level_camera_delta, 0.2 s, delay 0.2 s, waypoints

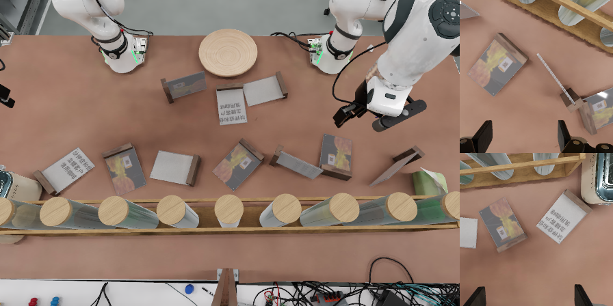R -593 546 338, 0 100 3, -100 -1 7, 89. L 341 642 345, -2 100 0, -90 -2 -44, 71. Camera 1046, 0 94 35, 100 0 0

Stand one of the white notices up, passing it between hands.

L462550496499482499499
